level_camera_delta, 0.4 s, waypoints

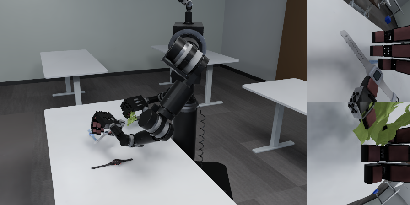R -183 864 2005, -17 69 -70, -98 -9 16, 0, tips -23 93 158, 2 98 126, -26 99 88, -23 120 66. L -315 836 1717, 21 52 83, 97 1 -25, 31, tips -22 -99 156, -19 -141 155, -40 -148 123, -38 -167 96. Base. Camera 930, 0 34 94, 100 0 0

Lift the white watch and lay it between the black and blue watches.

R501508500500500500500t500500500i500501501m500500500r500500500 L495562491492502507499t500500500i501499501m500499500r500499500 B500500500
